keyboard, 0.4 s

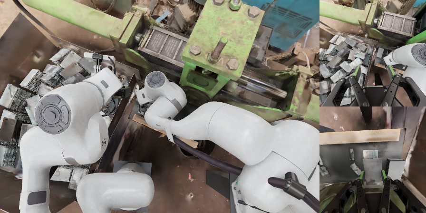R -15 935 260, 0 100 2, -91 -1 42, 57. L -170 608 230, 5 87 49, 99 0 -11, 88. Camera 996, 0 97 25, 100 0 0

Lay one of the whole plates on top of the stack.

R> a35 w24 e1 x10
